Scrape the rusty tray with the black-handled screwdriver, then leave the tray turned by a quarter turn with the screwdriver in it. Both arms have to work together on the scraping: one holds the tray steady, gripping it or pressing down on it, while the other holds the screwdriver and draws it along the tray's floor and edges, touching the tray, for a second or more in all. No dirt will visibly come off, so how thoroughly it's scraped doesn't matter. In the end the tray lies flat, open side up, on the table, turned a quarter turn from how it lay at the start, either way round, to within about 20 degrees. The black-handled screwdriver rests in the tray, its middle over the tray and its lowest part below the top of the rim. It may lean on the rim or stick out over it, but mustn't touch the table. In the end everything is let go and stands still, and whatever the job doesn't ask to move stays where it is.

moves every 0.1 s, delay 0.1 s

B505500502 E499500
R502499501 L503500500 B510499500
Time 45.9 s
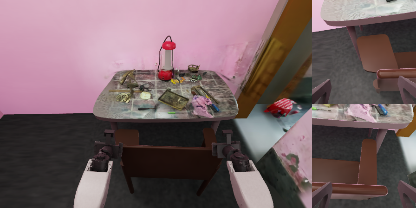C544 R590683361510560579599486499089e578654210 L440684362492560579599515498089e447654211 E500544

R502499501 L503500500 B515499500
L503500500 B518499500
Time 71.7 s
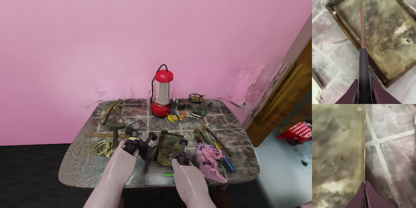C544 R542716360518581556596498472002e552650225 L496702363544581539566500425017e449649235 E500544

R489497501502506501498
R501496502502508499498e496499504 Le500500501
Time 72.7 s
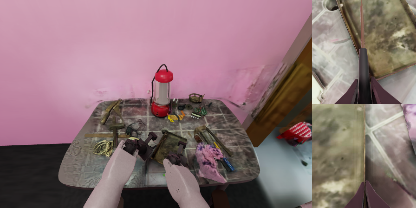C544 R536718357528581551588500453002e550649228 L496702363544581539566500425017e449649236 E500544

R500497504502505498498
R498497504502504499498
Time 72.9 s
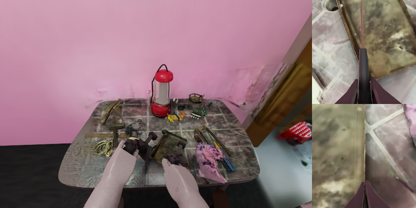C544 R537718357530581551586499450002e549649229 L496702363544581539566500425017e449649236 E500544

R499500504
R497501505
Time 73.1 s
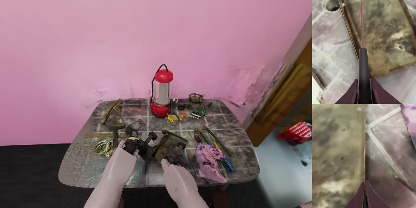C544 R537719357532581550585499448002e549649229 L496702363544581539566500425017e449649236 E500544

R498502506
R499503505
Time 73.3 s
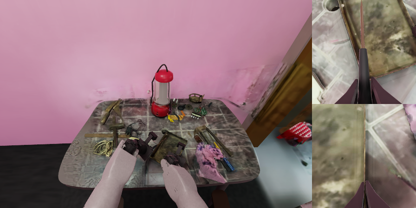C544 R537720358532580551585499448002e549648230 L496702363544581539566500425017e449649236 E500544

R499502503
R499500502500500500524 Le506501499
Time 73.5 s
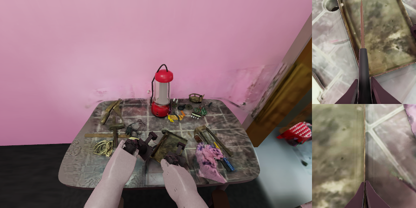C544 R537720358532580551585499448002e549648230 L496702363544581539566500425017e449649236 E500544

R499499502500500500524 Le506501499
R499499502500500499517 L502500500
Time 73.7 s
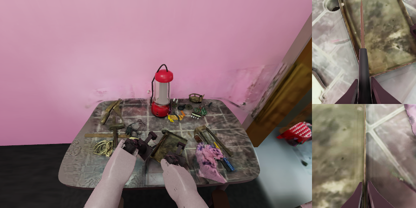C544 R537720358532580551585500448023e549648231 L495701364544580540566501425017e450649236 E500544

L502502498
hold
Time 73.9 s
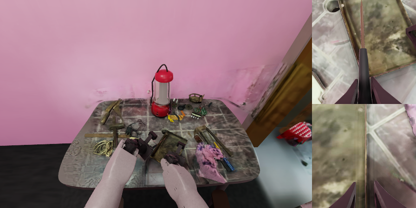C544 R537720359532580551585500448024e549648231 L496702363545580539566500425017e451649235 E500544

hold
hold
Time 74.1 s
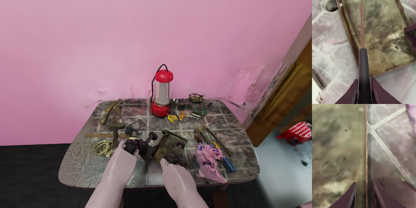C544 R536720359532580551585500448024e549648231 L496702363545580539566500425017e451649235 E500544

hold
hold
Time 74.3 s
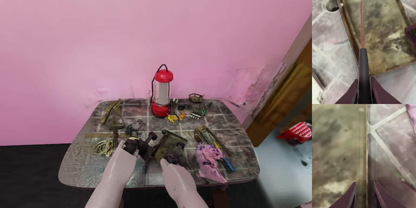C544 R536720359532580551585499448024e549648231 L496702363544580539566501425017e451649235 E500544

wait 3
R503487499500500500507
R502487499500500500507e506502496 Le501500501
R503479499
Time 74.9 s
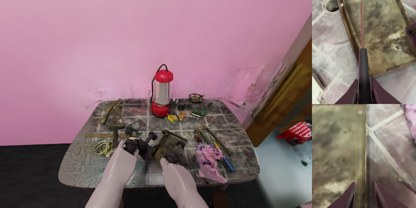C544 R536715359532579551585500447030e549648231 L496702363544580540566501425017e451649235 E500544

R515478494502500499507 L508501503
R525472493505500497507 L516502505
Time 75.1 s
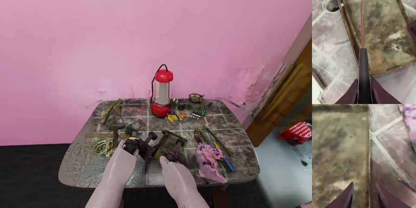C544 R536710360532579553585501448033e550649229 L496702363544580540566501425017e452649235 E500544

R529477489505500496500 L520502506
R532484486505500495507e510506473 L526503509
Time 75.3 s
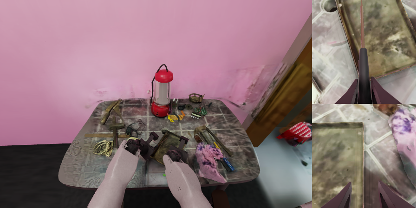C544 R540705359533576556585501447036e552650226 L499703364544581539566500425017e453649236 E500544

R534486486505500496507e508505472 L527506511
R532488484504500497500 L530507512
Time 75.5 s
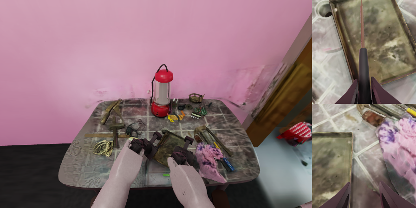C544 R550700357538571559584499446042e555651220 L505705366544581539566500425017e458649239 E500544

R517493489503499498500 L521504508
R523494490503500497507 L516507506
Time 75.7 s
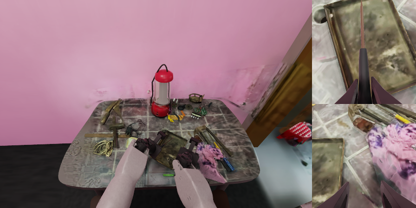C544 R553698355538570561585500447042e556652217 L509706367545581539566500425017e460648240 E500544

R530493489503500497507e506502480 L515513507
R536490487504500497500e507502476 L516517508
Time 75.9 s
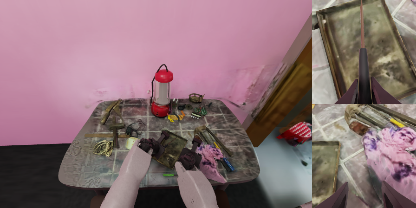C544 R556696354539568563585500447047e558652215 L513708368545580539565500424017e463648242 E500544

R524497487 L511511505
R519498488502499499507 L509508503
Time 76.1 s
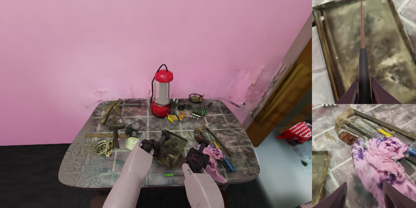C544 R565694352541565564584500446048e560652211 L514712369544581539566500425017e465647243 E500544

R527495489503499498507 L506510504
R536492487504499497500e512501479 L505514505
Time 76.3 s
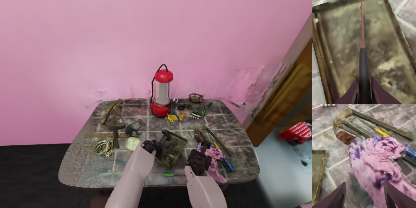C544 R566693351540564566585501448053e562652208 L516714369545580539566500424017e467647244 E500544

R529498489502500497500e504500484 L504510502
R510503491 L503509502
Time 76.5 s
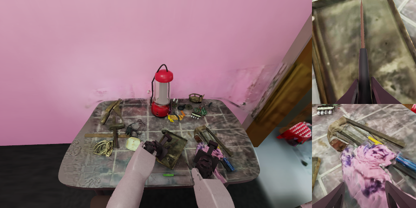C544 R578691348544560567584499446054e564653205 L517718369544581538566500424017e468646245 E500544

R494504497 L501510503
R496502499 L501506503500500500515
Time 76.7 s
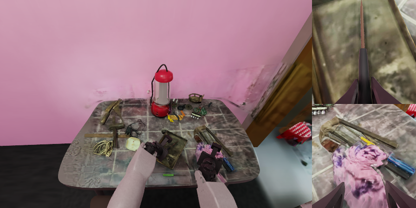C544 R576692347543560567585499447054e564653203 L518719370545580539565501424017e469646246 E500544

R499501499 L500502501500500500515
L500499501500500500513
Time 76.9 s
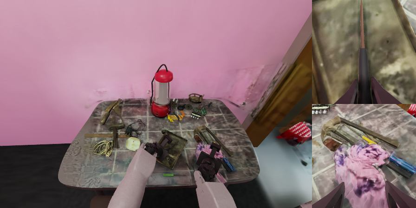C544 R576692347543560567585499447054e564653203 L517721369545581539565500424024e469646246 E500544

L500499502
hold
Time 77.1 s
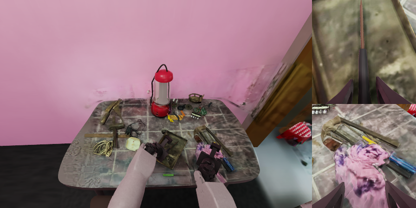C544 R576692347542561567585499447054e564653203 L517721369545581539565500424030e469646247 E500544

hold
hold
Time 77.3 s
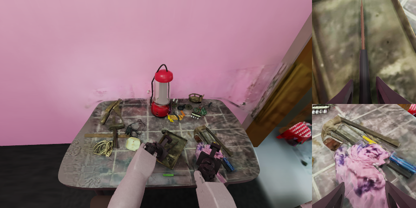C544 R576692347542561567585499447054e564653203 L517720370545581539565500424030e469646247 E500544

L499487499500500500509
L499475499500500500509
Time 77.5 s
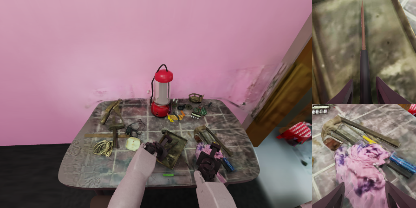C544 R576692347542561567585499447054e564653203 L518719370545581539566500425034e469646246 E500544

Re492500500 L495466498502500498513e482505489
Re491499500 L491468495504500496509e480506485
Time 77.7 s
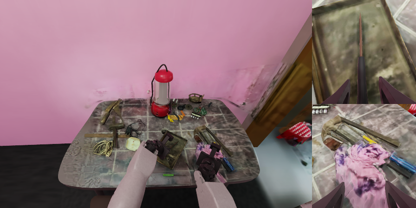C544 R576692348541561568585500448054e563652203 L521710370547579540565500424042e467647245 E500544

L485474494504499497505
L487491493
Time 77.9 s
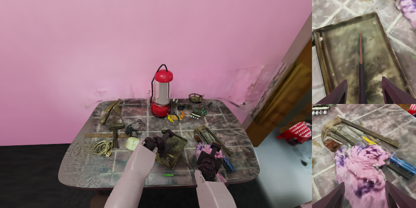C544 R576691348542561568585500447054e562652203 L518703371549575544566501425046e465648242 E500544

L491494491501500498510
L492491491502501497510
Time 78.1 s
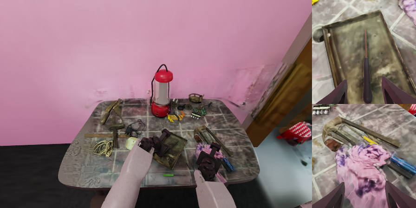C544 R576691348542561568585500448054e562652203 L516702369549575544566501425048e463648240 E500544

L491490490502500497505
L489493493502500498500
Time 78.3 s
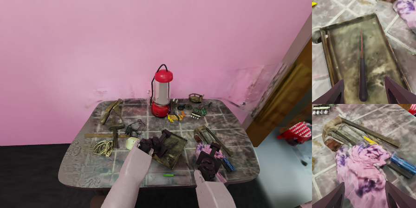C544 R576691348542561568585500448054e562652203 L516700367551573544565500424054e462649238 E500544

L490496494502500498500
L493497494
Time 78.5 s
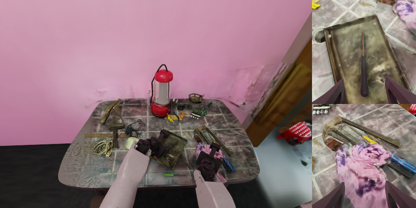C544 R575692348542561568585500448054e562652203 L514698366553572546566500425054e461649236 E500544

L495497494501500499500
L495496495501500498500
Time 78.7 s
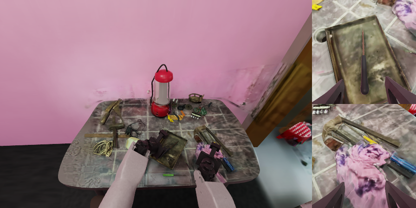C544 R576692348542561567585500447054e562652203 L513697365553571547566500425054e460650234 E500544

L494496495
L493498496501500499500
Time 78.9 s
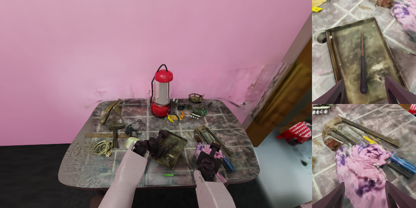C544 R575692348542561567585500447054e562652203 L513696365554569547566500425054e459650233 E500544

L495500497
L497502498
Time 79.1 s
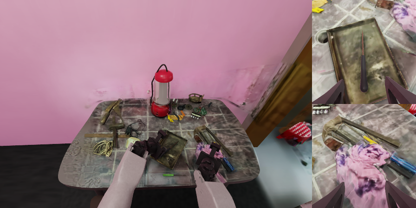C544 R575692348542561568585500448054e562652203 L512695364555569548566500425054e459650232 E500544

L498502499
L499501499
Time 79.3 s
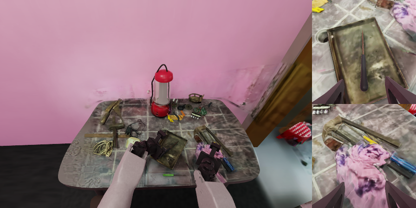C544 R576692348542561567585500448054e562652203 L512695364555569548566500425054e459650232 E500544

hold
L498501499
L498501500
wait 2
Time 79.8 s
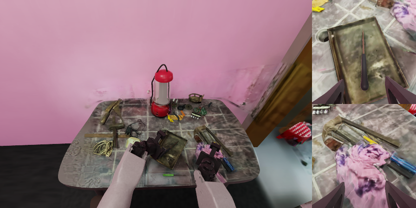C544 R576692348542561567585500448055e562652203 L511696364554569548566500425054e458650232 E500544

hold
hold
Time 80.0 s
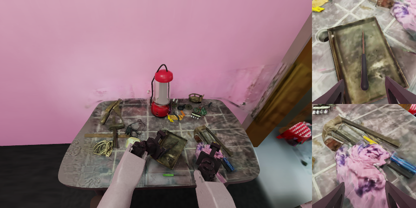C544 R576692348542561567585500448055e562652203 L511696364554569548566500425054e458650232 E500544

hold
hold
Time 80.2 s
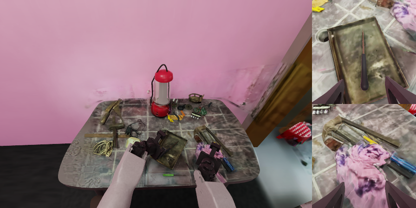C544 R576692348542561567585500448055e562652203 L511695364554569548566500425054e458650232 E500544

hold
hold
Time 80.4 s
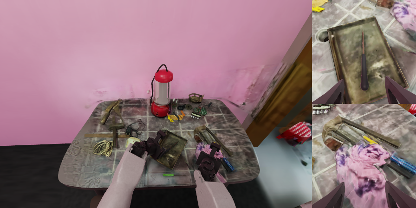C544 R576692348542561567585500448055e562652203 L511695364555569548566500425054e458650232 E500544

hold
hold
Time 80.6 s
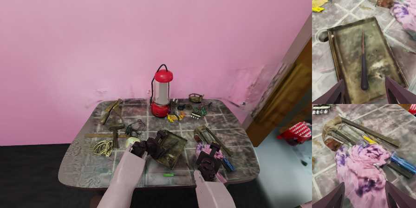C544 R576692348542561567585500448055e562652203 L511695364555569548566500425054e458650232 E500544

hold
hold
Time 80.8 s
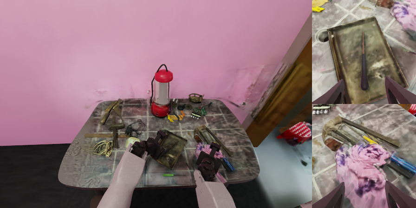C544 R576692348542561567585500448055e562652203 L511695364555569548566500425054e458650232 E500544

hold
hold
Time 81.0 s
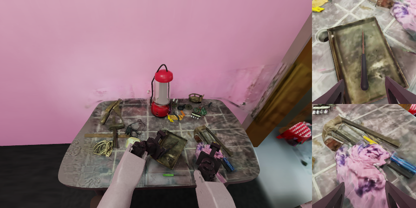C544 R576692348542561567585500448055e562652203 L511695364555569548566500425054e458650232 E500544

done
